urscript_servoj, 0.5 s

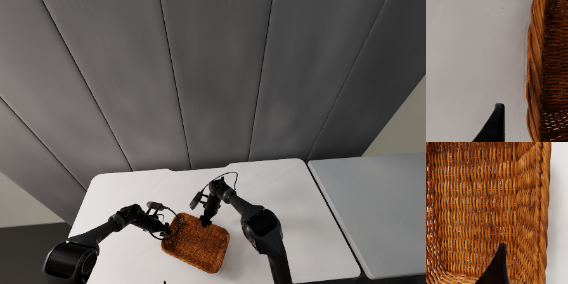R joints 27 123 -89 15 64 -40, 338 -53 101, -13 24 -96, 85 -47 -23, 69. L joints -14 98 -54 -26 40 27, 299 149 104, 6 -35 -93, -39 -87 30, 71. Camera -62 -65 1009, 70 -4 -71, -6 -100 -1
servoj([0.4674, 2.1388, -1.5615, 0.2636, 1.1138, -0.7038]) # right
rq_move(78) # right
servoj([-0.2525, 1.7038, -0.9445, -0.4590, 0.6926, 0.4698]) # left
rq_move(75) # left

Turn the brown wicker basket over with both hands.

servoj([0.4750, 2.2509, -1.6250, 0.2735, 1.1540, -0.7451]) # right
rq_move(76) # right
servoj([-0.2673, 1.8303, -0.9657, -0.5097, 0.6524, 0.5371]) # left
rq_move(76) # left
